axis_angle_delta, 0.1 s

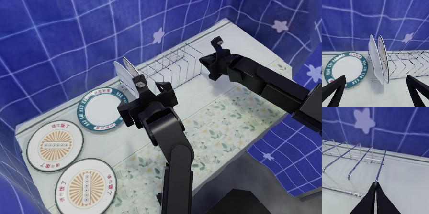R 580 -269 81, 89 11 -44, 15 -99 6, 2. L 522 33 194, 90 -21 -39, -17 -98 13, 98. Camera 204 205 707, 42 -32 -85, -60 -80 0

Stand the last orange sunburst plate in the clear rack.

right rotation: -0.03 -0.28 -0.96 0.1; gripper: 0.0
left position: -0.2 3.1 1.1; rotation: 0.43 -0.81 0.39 9.2; gripper: 10.0
